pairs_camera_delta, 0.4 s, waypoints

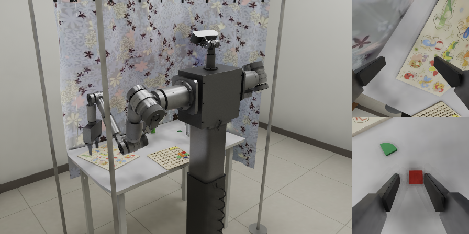R -245 141 2045, -43 90 11, -43 -31 85, 35. L -460 183 1738, -3 94 35, 16 -34 93, 80. Camera 868, 0 -94 -34

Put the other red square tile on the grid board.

R: position x=-1 y=+2 z=+2 rotation rx=+0.2 ry=+0.0 rz=+0.0 grip=-1 | L: position x=+0 y=+0 z=+0 rotation rx=+0.0 ry=+0.0 rz=+0.0
